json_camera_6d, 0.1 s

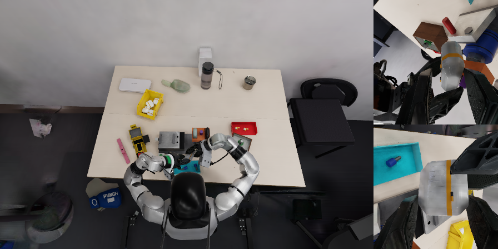R 18 144 889, -67 46 58, -74 -36 -57, 46. L -2 161 874, 74 1 68, -63 -37 69, 32. Camera 1058, -2 -41 -91
{"right": {"position": [0.018, 0.144, 0.889], "rotation": [0.055, 0.812, -0.582, -0.737, -0.360, -0.572], "gripper": 0.046}, "left": {"position": [-0.002, 0.161, 0.874], "rotation": [-0.255, 0.931, 0.262, -0.627, -0.365, 0.688], "gripper": 0.032}}

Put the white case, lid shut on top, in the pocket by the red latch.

{"right": {"position": [0.018, 0.144, 0.889], "rotation": [0.056, 0.811, -0.582, -0.737, -0.360, -0.572], "gripper": 0.032}, "left": {"position": [0.002, 0.160, 0.880], "rotation": [-0.251, 0.932, 0.260, -0.630, -0.361, 0.687], "gripper": 0.032}}
